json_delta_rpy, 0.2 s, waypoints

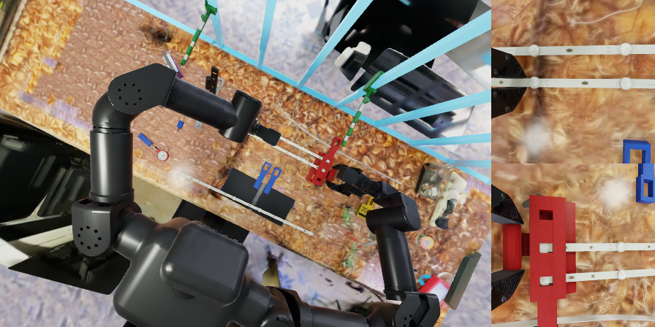R 422 -308 15, -3 35 -94, 100 7 0, 56. L 392 99 25, 0 1 -100, -100 -8 0, 11. Camera 295 32 996, -1 -1 -100, 52 -86 0

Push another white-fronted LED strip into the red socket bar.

{"right": {"grip": 0.14}, "left": {"position": {"x": 0.0, "y": 0.0, "z": -0.3}, "rotation": {"roll": -0.1, "pitch": -0.1, "yaw": 0.0}, "grip": 0.00}}
